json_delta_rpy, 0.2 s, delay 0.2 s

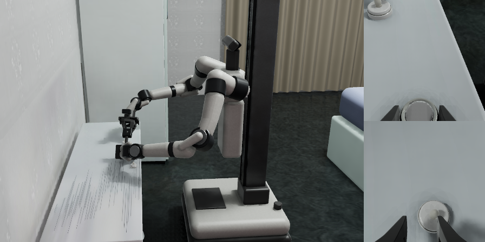R 528 -149 39, 10 74 -66, 99 -13 1, 22. L 511 10 11, -12 -89 -45, -99 14 -1, 28. Base. Camera 415 1811 826, -8 -94 -34, -100 8 0

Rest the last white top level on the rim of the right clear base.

{"right": {"position": {"x": 3.8, "y": 5.3, "z": -4.5}, "rotation": {"roll": 0.1, "pitch": 0.0, "yaw": 0.1}, "grip": 0.26}, "left": {"grip": 0.26}}
